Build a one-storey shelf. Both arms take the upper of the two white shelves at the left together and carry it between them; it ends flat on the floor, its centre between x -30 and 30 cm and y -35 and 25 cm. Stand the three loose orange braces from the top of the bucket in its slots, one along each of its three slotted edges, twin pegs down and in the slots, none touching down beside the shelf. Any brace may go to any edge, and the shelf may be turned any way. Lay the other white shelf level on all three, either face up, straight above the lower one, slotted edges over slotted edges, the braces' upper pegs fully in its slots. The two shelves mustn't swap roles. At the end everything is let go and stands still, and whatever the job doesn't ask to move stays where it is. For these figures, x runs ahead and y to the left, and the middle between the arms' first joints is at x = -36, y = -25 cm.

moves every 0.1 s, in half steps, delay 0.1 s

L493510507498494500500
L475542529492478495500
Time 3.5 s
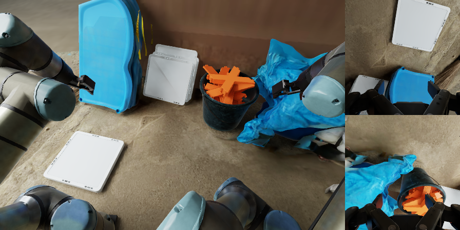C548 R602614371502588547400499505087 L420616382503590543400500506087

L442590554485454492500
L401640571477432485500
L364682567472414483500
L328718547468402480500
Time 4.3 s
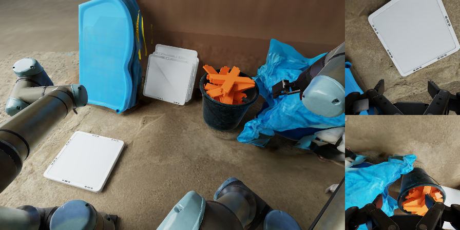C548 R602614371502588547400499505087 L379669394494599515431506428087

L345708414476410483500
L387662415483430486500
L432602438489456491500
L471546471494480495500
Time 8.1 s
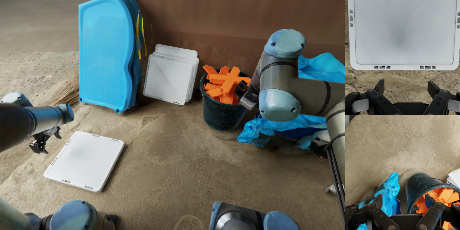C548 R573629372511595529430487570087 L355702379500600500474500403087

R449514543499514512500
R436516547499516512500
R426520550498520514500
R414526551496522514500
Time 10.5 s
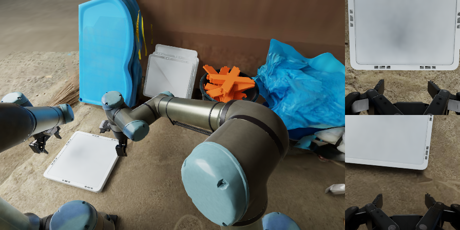C548 R447696368498600502518498598087 L355702379500600500474500403087

R438554443496514498500
R451544454498512498500
R466532466498508500500
R480518480
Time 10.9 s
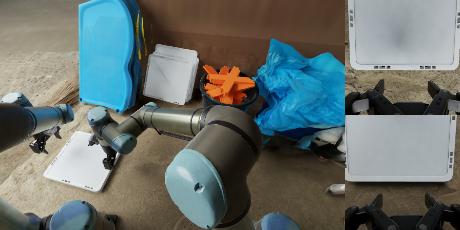C548 R437705359500600500525500597087 L355702379500600500474500403087

R491508491
R496502498
hold
hold
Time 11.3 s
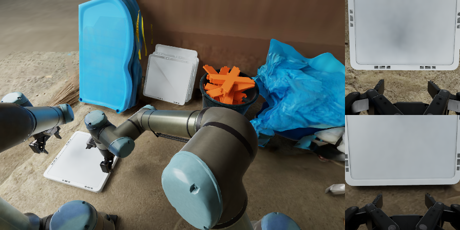C548 R436706358500600500526500597087 L355702379500600500474500403087

hold
R498508500 L502508498500500500460
R498516502 L502516498500500500460
R496520502 L504524498500500500460
R498520502 L502522498500498500460
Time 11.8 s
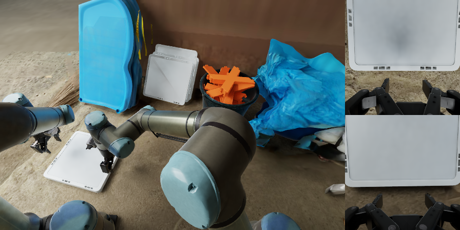C548 R436708358500600500526500597087 L355704379500600500474500404053

R498518502 L502520498500498500460
R498514500 L500514498500498500460
R498512500 L502514498500500500466
R498512500 L502512498500500500483
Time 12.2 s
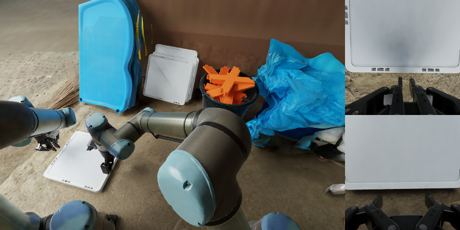C548 R435710358500600500526500597087 L356707379500600500474500403007

R500514500 L502514498500500500493
R500514500 L502512498
R500508498 L502508498
R500508500 L502508498
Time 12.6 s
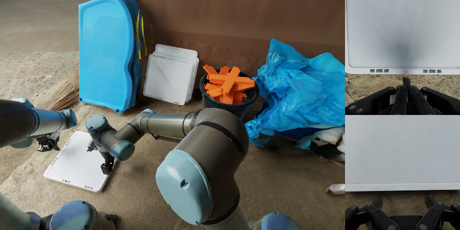C548 R435712358500600500526500597087 L356709379500600500474500403000

R500508500 L500508498
R498510500 L500510498
R500508500 L500508498
R500508500 L502508498
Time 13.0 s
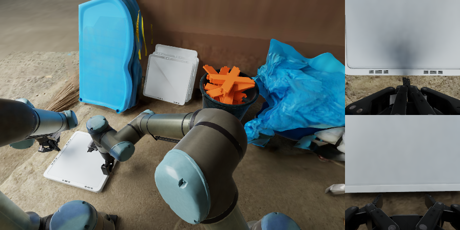C548 R435714358500600500526500597087 L356710379500600500474500403000

R500504500 L502506498
R500506500 L502506498
R498504500 L502504498
R498506500 L502506498
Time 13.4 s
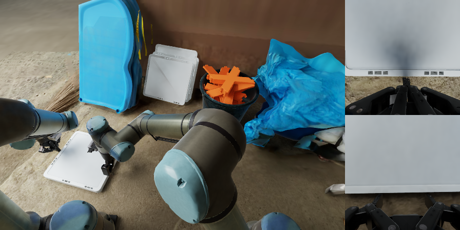C548 R435714358500600500526500597087 L356711379500600500474500403000

R498506500 L502506498
R496504502 L502506498
R494502501 L504504498
R494500501 L504502498
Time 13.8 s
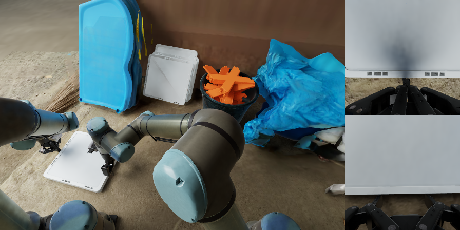C548 R434715358500600500526500597087 L357712379500600500474500403000

R496500500 L506500499
R496500502 L506500497
R494500501 L506500497
R494500501 L504500496
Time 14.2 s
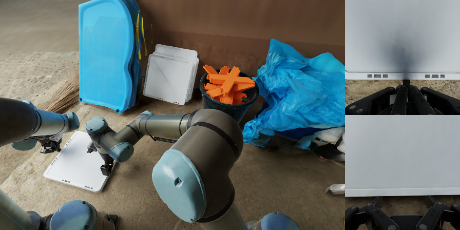C548 R434715359500600500526500597087 L357712378500600500474500403000

R496498502 L504500498
R496498502 L506500499
R496498502 L506500499
R496498502 L504500498
R496498502 L504500498
R496498502 L504502498
R496498502 L504502498
R496498502 L504502498
R496492502 L506496497
R496488502 L506490497
R504472500 L515476496
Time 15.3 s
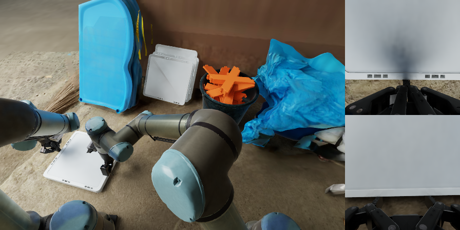C548 R434716358501600499526500597087 L357711378499600500474500403000

R510458501 L521466496
R542438501 L553448496
R569430498 L577438493
R591422496 L602432489
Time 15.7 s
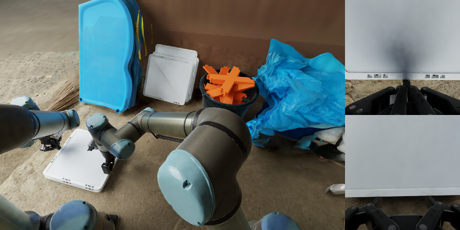C548 R441707358501600499526500597087 L364703378499600500474500403000

R591426494 L602434487
R593430496 L604438490
R593430496502498502500 L604438490
R595432497 L604440488500498498500
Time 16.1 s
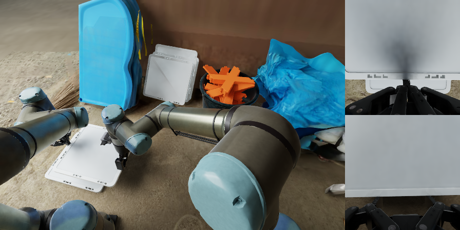C548 R458695356501600499526500597087 L382691376499600500474500403000

R595430495 L604440488
R593432494 L604440490
R595432495 L606440490
R595434497 L606436490
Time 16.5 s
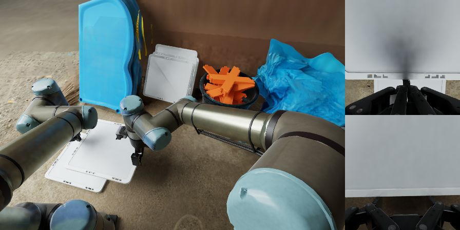C548 R476684355501600499525500597087 L399680375499600500475500403000

R595432497 L606438490
R557454498 L569460494
R522476500 L535482496
R496496504 L506500497
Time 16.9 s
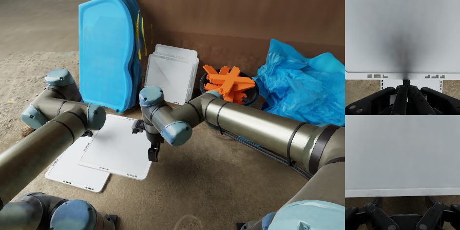C548 R488676354501600499525500597087 L412673373499600501475500403000

R494498503 L506500499
R494498503 L506500499
R494498503 L506500499
R494496503 L506500499
R494496503 L506500499
R504504502 L514506498
R514510502 L525514497
R522516500 L533520496
R522514500 L533520496
R522516502 L531520495
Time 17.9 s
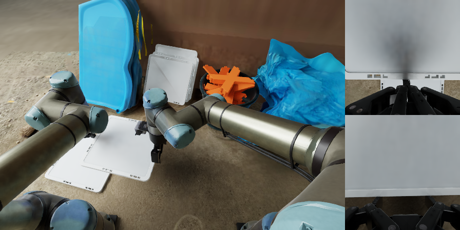C548 R492679354501600499525500597087 L416675373499600501475500403000

R522516502 L531522495
R522516502 L531522495
R522516500 L531522495498498498500
R522516500 L531520495
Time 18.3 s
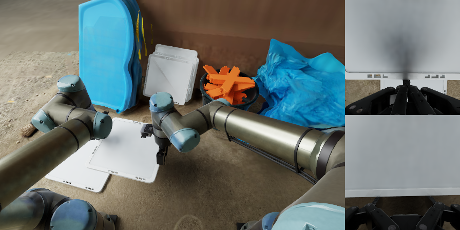C548 R497683354501600499525500597087 L420679373499600501475501403000

R522516500 L531522495
R522516500 L531522495
R522516502 L531522495
R522516502 L531522495
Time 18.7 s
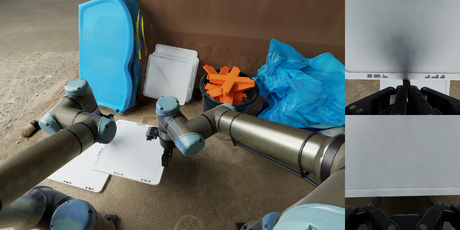C548 R501687353501600499525500597087 L425683372500600500476500403000

R522516502 L531520495
R520516502 L531522495
R520516502 L531520495
R522516502 L531522495
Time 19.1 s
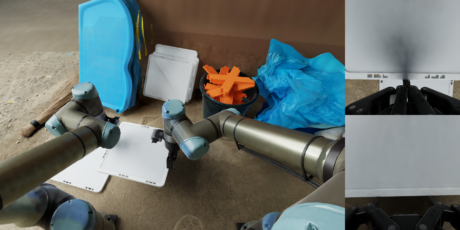C548 R506690353501600499525501597087 L429686372499600500476500403000

R522516502 L531522495
R522516502 L531522495
R522516502502498502500 L531522495
R520516502 L531520495
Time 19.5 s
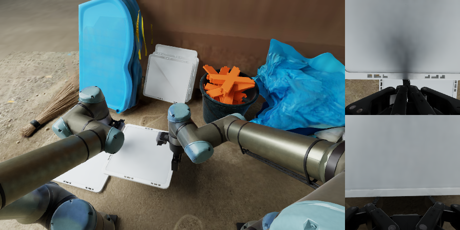C548 R511694352501600499525501597087 L434690372500600500476500403000

R520516502 L531522495
R520518500 L530520497
R522518500 L530522497
R520518500 L530522497
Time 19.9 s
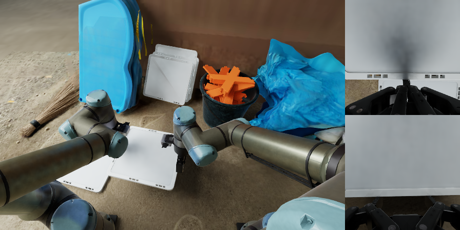C548 R515698352500600500524500597087 L438694371499600500476500403000

R520518500 L531522495
R520518500 L530520497
R520518502 L530520497
R520520502 L530522497
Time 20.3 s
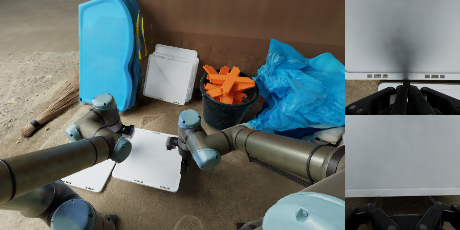C548 R519701352500600500524500597087 L443698371499600500476500403000

R520520502 L528522497
R520522500 L530522497
R520520500 L530522497
R520522500 L531522495
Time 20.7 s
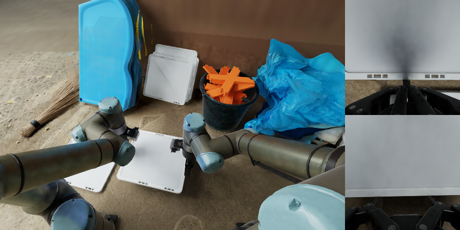C548 R524706351500600500524500597087 L447702370499600500476500403000

R518520502 L528520497
R516518502 L527520497
R510512501 L520514498
R508512501 L519514496
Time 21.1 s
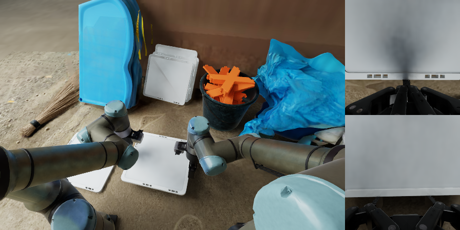C548 R527709351500600499524500597087 L451706370499600500476500403000

R506514503 L516512498
R508516503 L518516498
R506514503 L516514498
R506512503 L516514498
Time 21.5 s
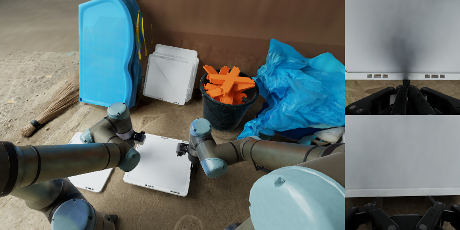C548 R529712351500600499524500597087 L453708370499600500476500403000

R504510502 L514512498
R504508504 L514510500
R502508502 L512508497
R502506504 L512508499
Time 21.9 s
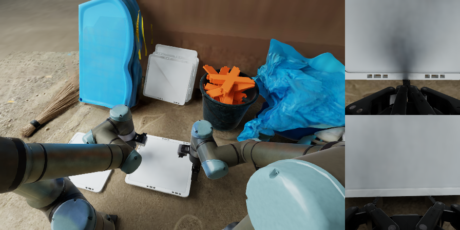C548 R531714351500600499524500597087 L454711370499600500476500403000

R502506502 L512506497
R502504504 L512506499
R502506502 L510504497
R500504504 L510506499
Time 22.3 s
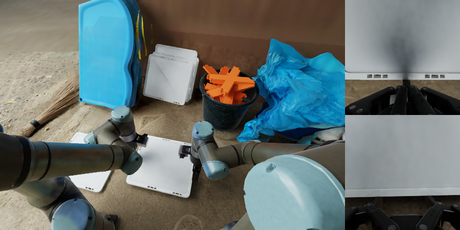C548 R531715351500600499524500597087 L455712370499600500476500403000

R500504502 L510504497
R500502504 L510504499
R500502504 L510502499
R500502504 L510504499
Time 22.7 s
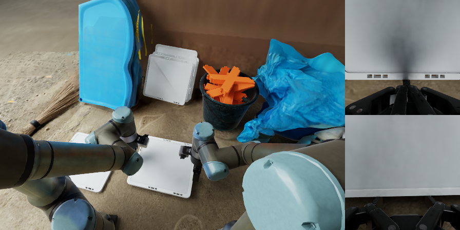C548 R532716351500600499524500597087 L455713370499600500476500403000

R500504502 L510504499
R500504502 L510504499
R500504504 L508504499
R500502504 L508504497
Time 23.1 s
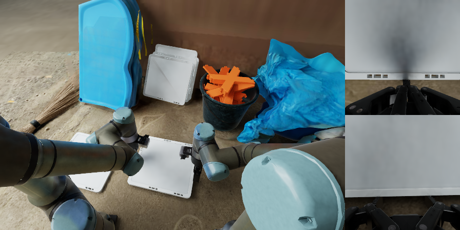C548 R533717351500600500524500597087 L456714370499600500476500403000

R500502504 L508504497
R500502502 L510504497
L508502499
R498500504 L508500499
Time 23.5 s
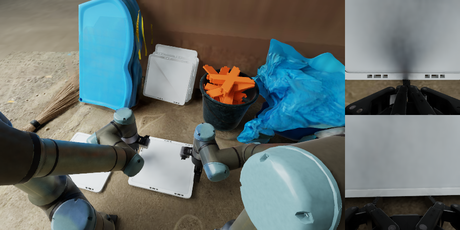C548 R533718351500600499524500597087 L456715369499600500476500403000

R496500504 L506498499
R496498504 L506498499
R496498504 L506498499
R496498504 L506498499
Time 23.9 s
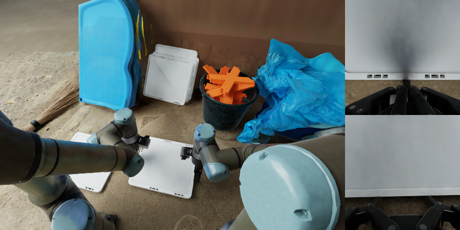C548 R533718351500600499524500597087 L456715369499600500476500403000

R496498504 L506498499
R496498504 L506498499
R496498504 L506498499
R500498502 L502498500
R504496500 L498498502
R510492499 L494492503
R514488500 L487488505
R510480497 L490484503
R504472498 L494482501
